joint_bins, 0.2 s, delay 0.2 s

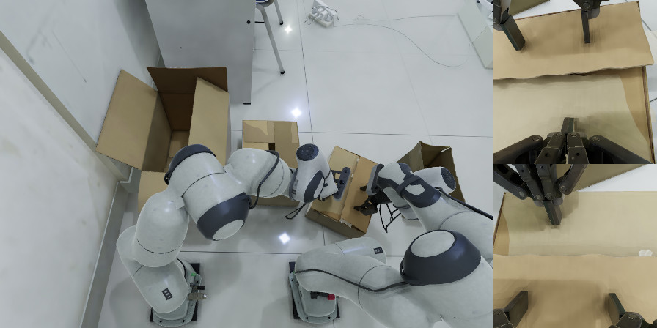R joints 13 -26 -67 -160 -4 139 -110, 276 -457 131, 19 36 -91, 89 -45 1, 88. L joints -51 25 -12 -119 -33 163 88, 305 -350 124, -4 -45 -89, -88 43 -18, 1. Camera -116 20 1165, 47 -3 -88, -2 -100 2

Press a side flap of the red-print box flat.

131 129 125 129 129 128 126 255 131 127 135 136 136 110 124 1
